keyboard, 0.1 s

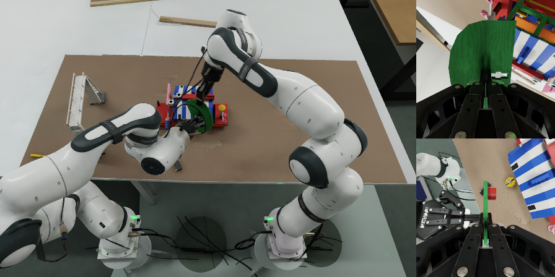R -18 803 575, -33 87 -36, 38 47 80, 7. L -24 847 532, 38 48 79, -85 52 9, 4. Camera 1126, 2 89 46, 100 -2 0

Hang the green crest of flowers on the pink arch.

R> x7 L> z13
